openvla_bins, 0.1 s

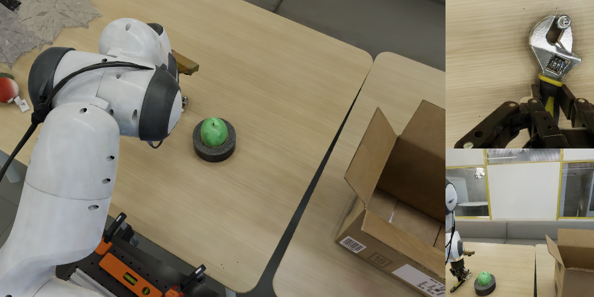R -168 -111 1270, 2 49 87, 80 51 -30, 27. Camera 1089, 0 -47 -88

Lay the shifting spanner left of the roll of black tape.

128 128 128 128 128 128 139
